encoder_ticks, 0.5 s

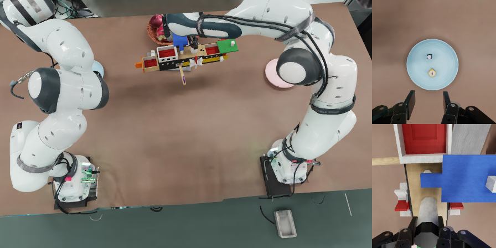R joints 31 28 19 -78 -21 91 -42, 491 -108 293, 2 -31 -95, 100 10 -1, 31. L joints 101 -56 -83 -113 -54 98 -142, 558 513 270, 0 0 -100, 3 100 0, 42. Camera -203 -15 1121, 34 -2 -94, -8 -100 -1
2403,2368,2263,1163,1806,3089,1566,31,3195,1416,1109,759,1428,3163,427,42

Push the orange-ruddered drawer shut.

2404,2367,2262,1160,1804,3090,1568,0,3186,1423,1114,758,1426,3165,451,42
